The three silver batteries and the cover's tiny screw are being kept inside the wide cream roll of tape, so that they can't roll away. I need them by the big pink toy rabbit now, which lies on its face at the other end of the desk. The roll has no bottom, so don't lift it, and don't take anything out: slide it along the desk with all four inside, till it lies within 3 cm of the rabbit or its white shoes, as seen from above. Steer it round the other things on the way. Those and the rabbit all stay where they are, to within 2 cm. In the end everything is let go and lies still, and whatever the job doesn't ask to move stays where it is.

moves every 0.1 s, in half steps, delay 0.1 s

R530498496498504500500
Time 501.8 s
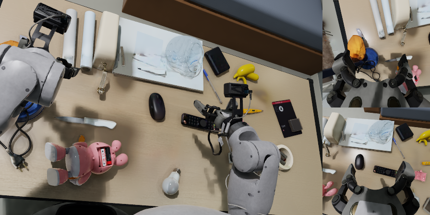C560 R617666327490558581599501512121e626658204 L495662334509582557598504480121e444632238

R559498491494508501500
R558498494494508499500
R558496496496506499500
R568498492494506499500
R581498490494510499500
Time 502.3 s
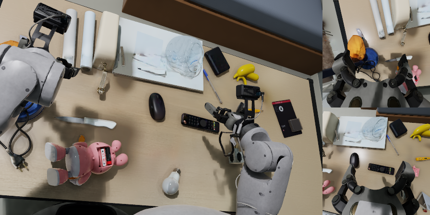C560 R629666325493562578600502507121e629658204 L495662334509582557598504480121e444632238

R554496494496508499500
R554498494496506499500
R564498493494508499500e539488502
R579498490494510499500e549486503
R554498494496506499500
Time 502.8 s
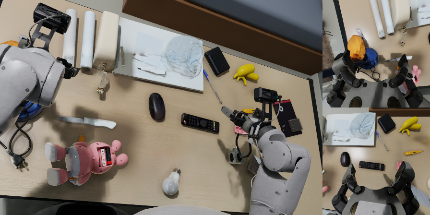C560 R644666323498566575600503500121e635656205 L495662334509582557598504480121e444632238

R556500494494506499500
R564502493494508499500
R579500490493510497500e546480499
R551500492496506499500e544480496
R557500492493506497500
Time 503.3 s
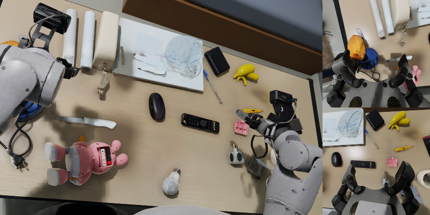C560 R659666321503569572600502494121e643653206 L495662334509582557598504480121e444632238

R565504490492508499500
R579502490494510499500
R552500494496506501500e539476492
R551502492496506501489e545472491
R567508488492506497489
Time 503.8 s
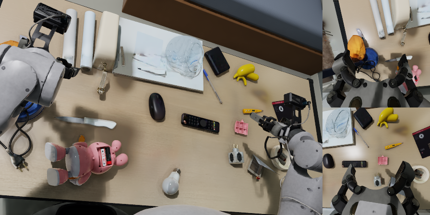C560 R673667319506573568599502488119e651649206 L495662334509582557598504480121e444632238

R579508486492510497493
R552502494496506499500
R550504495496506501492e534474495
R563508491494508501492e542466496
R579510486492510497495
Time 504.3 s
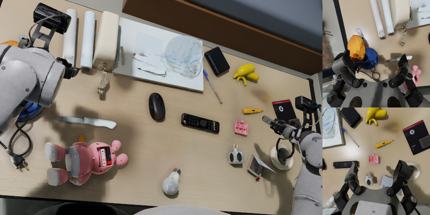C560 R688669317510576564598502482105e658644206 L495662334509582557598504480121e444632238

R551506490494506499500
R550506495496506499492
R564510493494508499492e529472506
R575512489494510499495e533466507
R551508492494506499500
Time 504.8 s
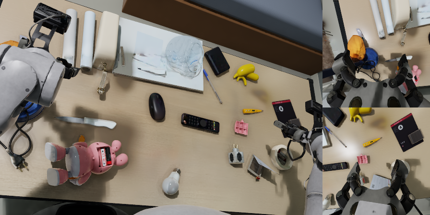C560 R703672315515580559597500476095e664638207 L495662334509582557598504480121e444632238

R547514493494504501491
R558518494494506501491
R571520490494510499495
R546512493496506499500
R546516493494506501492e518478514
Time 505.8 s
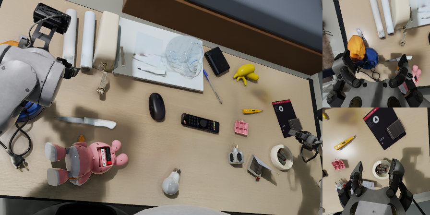C560 R730682311521585548593497465078e672629216 L495662334509582557598504480121e444632238

R547538491494508501500
R538528496494506501500
R528522498496504501500
R522520499498504500500
R516520498
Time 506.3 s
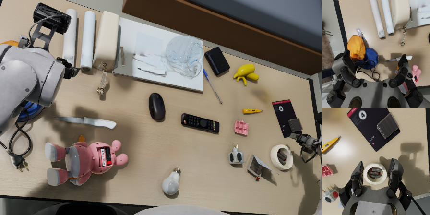C560 R739690309523587543592495460075e672627224 L495662334509582557598504480121e444632238

R510518501498504500500
R506516501
R504512501
R506512499498502500500
R506514499
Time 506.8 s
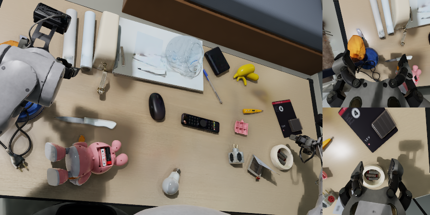C560 R742694309525588541591494458075e672626227 L495662334509582557598504480121e444632238

R505512503
R502510502
R498504502
hold
hold
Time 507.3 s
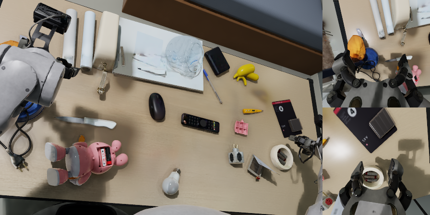C560 R743696309525588541590494458075e672625230 L495662334509582557598504480121e444632238

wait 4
Re517476491
Re532452485
R514498486493500495500e537436489
R518496485495500495500e532432497
R528488484499504494500e531428502
R542478482501510494500e529420506
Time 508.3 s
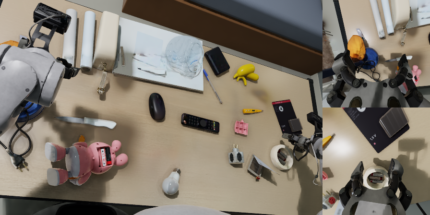C560 R737699312520589541592497462075e676617229 L495662334509582557598504480121e444632238

R549478475501512494500e526416510
R552480468501512494500e522414515
R557482461501514492500e520414515
R564482454501516492500e519426507
R569482447501518492500e516436502
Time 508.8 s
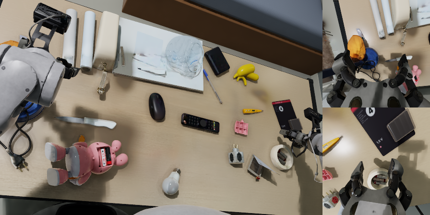C560 R734698316518589542594497465075e678609232 L495662334509582557598504480121e444632238

R573484445501520492500e516448496
R572484443501520492500e513460490
R569486445501520492500
R561488451501518494500
R550492458504518497500
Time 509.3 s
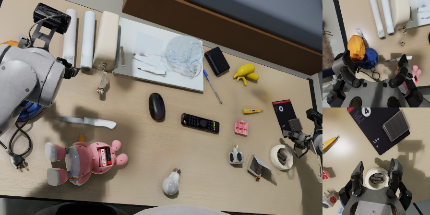C560 R737697314520589541593495465075e679604234 L495662334509582557598504480121e444632238

R550494458503518495500
R550496456503518495500
R550494456503516495500
R536498466500512498500
R520498483500506498500
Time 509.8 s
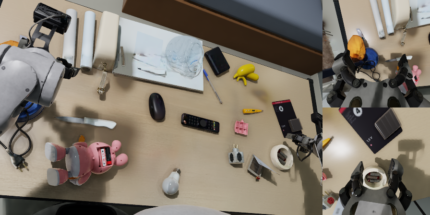C560 R741696310523588541591495460075e680603233 L495662334509582557598504480121e444632238

R509500493
R505500495
R503500495
hold
hold
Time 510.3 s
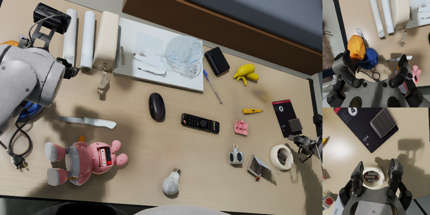C560 R743696309524588540591494458075e680603232 L495662334509582557598504480121e444632238

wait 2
R492516497
R485532492
R484544488
R488544490
R486536490
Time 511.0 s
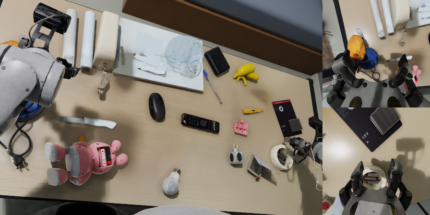C560 R741701308525588541590494457075e680604232 L495662334509582557598504480121e444632238

R484526486
R483514478498498502500
R483506470498496502500
R483504454495492505500
R479504440489488508500
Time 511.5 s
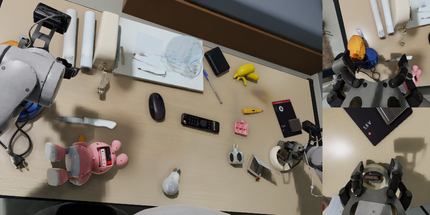C560 R737705304522589541592495460075e681603228 L495662334509582557598504480121e444632238

R484502432487490508500
R486500433487494508500
R488498433487500508500
R488498433489504508500
R490498433491510507500
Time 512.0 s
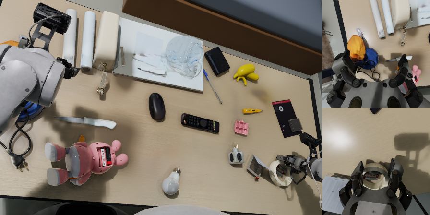C560 R732706288514594532594498465075e684598219 L495662334509582557598504480121e444632238

R492500430491516507500
R490502431493522505500
R488502433494524503500
R490502457496514503500
R489502463498514502500
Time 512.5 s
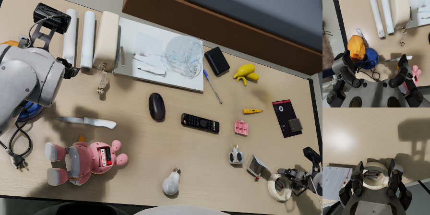C560 R730706272514596525587500450075e685593209 L495662334509582557598504480121e444632238

R487500466498518500500
R487502464498518500500
R490502475498512500500
R491502477498510500500
R489502481500510500500
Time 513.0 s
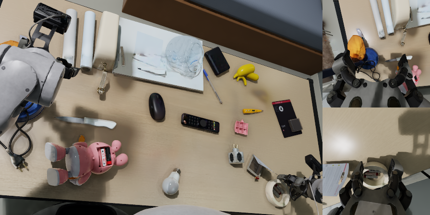C560 R727706266517596522579500439075e685590204 L495662334509582557598504480121e444632238

R489502483500508500500
R489502483498508502500
R492502485498506502500
R492502487498506500500
R492502487498508500500
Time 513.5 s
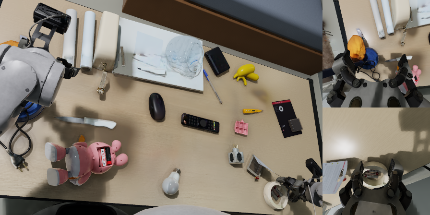C560 R725706263518596521574500433075e684588202 L495662334509582557598504480121e444632238

R493502491
R495502495
R497502496
R497502496
R497502496
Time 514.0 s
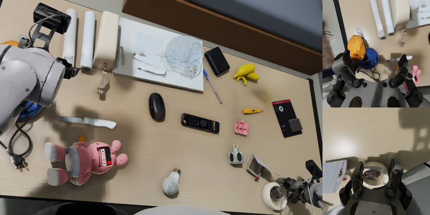C560 R725706262519596520572500431075e684588201 L495662334509582557598504480121e444632238

R499502496
hold
hold
hold
hold
hold
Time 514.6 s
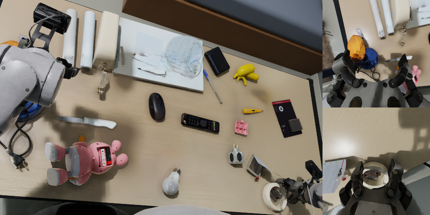C560 R724706261519596520572500431075e684588201 L495662334509582557598504480121e444632238

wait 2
R491500493500510500500
R482500486500518500500
R469500482502526500500
R465498479502532500500
R456498478500534500500
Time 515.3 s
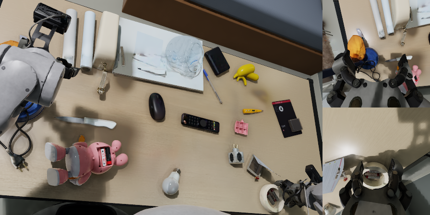C560 R721706257522596516560500420075e684587199 L495662334509582557598504480121e444632238

R453498481502534500500
R445498486502534502500
R445498484500534502500
R442498490502532500500
R440498493502532500500
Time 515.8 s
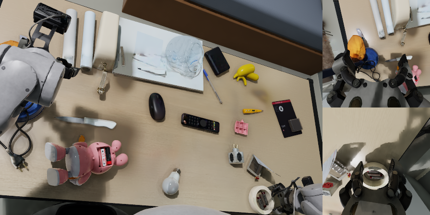C560 R708706251527596508530499405075e683586195 L495662334509582557598504480121e444632238

R437498497502528502500
R440498503502526502500
R438498505500524500500
R437498509500522500500
R430498518502518502500
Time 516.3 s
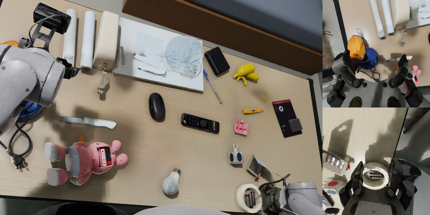C560 R694706249528596500503499400075e683588195 L495662334509582557598504480121e444632238

R430498520502518502500
R425500525502516502500
R425500529502512500500
R451498521
R451498525500502502500
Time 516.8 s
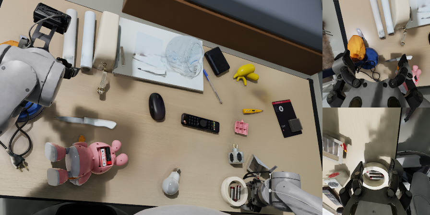C560 R677706253528596497487500401075e684591202 L495662334509582557598504480121e444632238

R442498531500508500500
R446498532
R449498536502500502500
R444498543
R450498542502500500500
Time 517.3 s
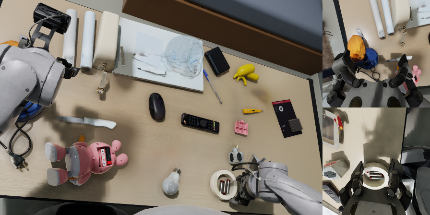C560 R665706258527596494481499402075e685594212 L495662334509582557598504480121e444632238

R452496545
R449496552502496500500
R456496547502494502500
R457498549502494500500
R454498555502494500500
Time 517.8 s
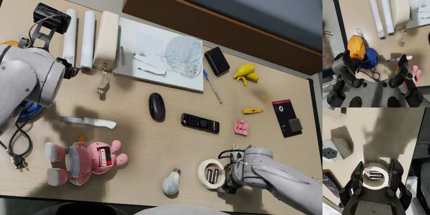C560 R654706267527596494482499402075e683598226 L495662334509582557598504480121e444632238

R457496551502492502500e484518543
R459496549502492500500
R451498550502490500500
R456498545502490502500
R456496545502490500500
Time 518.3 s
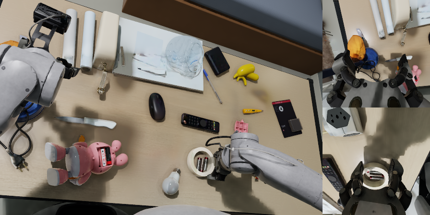C560 R643706278527596496488499401075e678602238 L495662334509582557598504480121e444632238

R449496550502488500500
R452496545502488502500
R451496539502488500500e469496551
R441496541502486500500e462496560
R449494536502486500500
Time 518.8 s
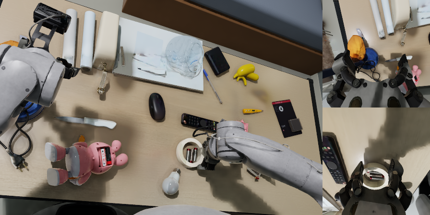C560 R632707287528596499497499400075e671604249 L495662334509582557598504480121e444632238

R446496530502486500500
R437498527500484500500
R443498523500486502500
R442496517502486502500e462490542
R433496514502484500500e453488549
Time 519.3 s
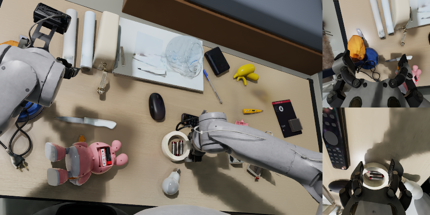C560 R619706293527596502509500400075e663605260 L495662334509582557598504480121e444632238

R443496514502486500500
R443496508502486500500
R434498504500484500500
R439498501500486500500e453490535
R439498501500488500500e449484536
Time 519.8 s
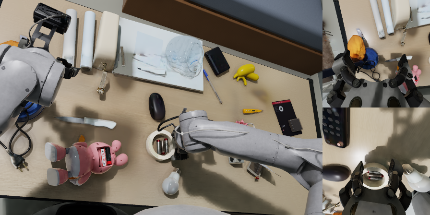C560 R604706294527596505520500402075e652605268 L495662334509582557598504480121e444632238

R434496502502484500500
R450496501502488502500
R461496498500492500500
R459496498500492500500e459486522
R457498498500492502500e457480522
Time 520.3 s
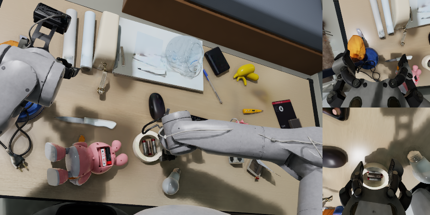C560 R592706293526596507529499404075e643603274 L495662334509582557598504480121e444632238

R472496504502492500500
R493488507
R507482507
R520454511e514452502
R526428512e524432499
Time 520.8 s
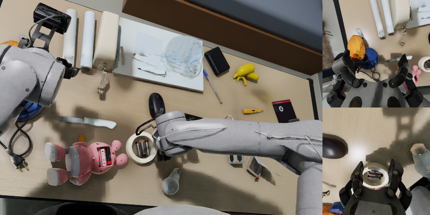C560 R589704293525596508533499405075e639599276 L495662334509582557598504480121e444632238

R525400521504500499540
R525390517504500499540
R513398516504500501533
R506412513504500501513e512428488
R501450510e501452494
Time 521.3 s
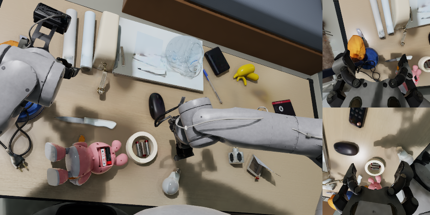C560 R594682294526596508532499405118e646584274 L495662334509582557598504480121e444632238

R503480510
hold
hold
R498496502
R498496502
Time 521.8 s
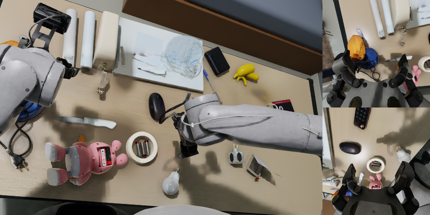C560 R595678295526596509532500405119e647578273 L495662334509582557598504480121e444632238

hold
hold
hold
hold
hold
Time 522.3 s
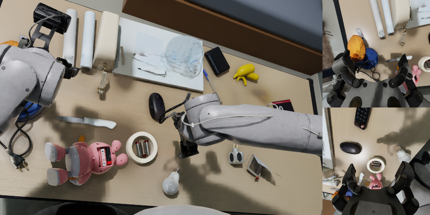C560 R595677296526596509532500405119e647578273 L495662334509582557598504480121e444632238

hold
hold
hold
hold
hold
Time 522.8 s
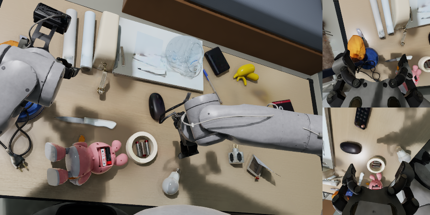C560 R594677296526596509532500405119e647578273 L495662334509582557598504480121e444632238

done
